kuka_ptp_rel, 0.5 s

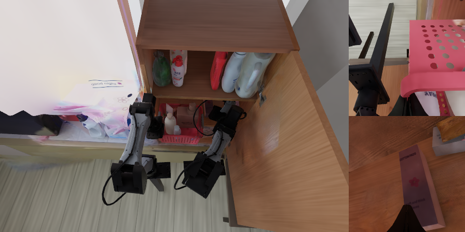R joints -35 54 23 -5 -37 7, 282 -212 124, 87 12 -48, -12 -88 -45, 0. L joints -8 61 56 -83 18 -92, 139 67 145, -3 -31 -95, 99 -10 0, 4. Camera -196 11 972, 46 -1 -89, -5 -100 -1

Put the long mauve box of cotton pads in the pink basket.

R: PTP_REL {A1 -0.30, A2 0.42, A3 -0.84, A4 -0.07, A5 0.24, A6 -2.98}
L: GRIP(0.0)
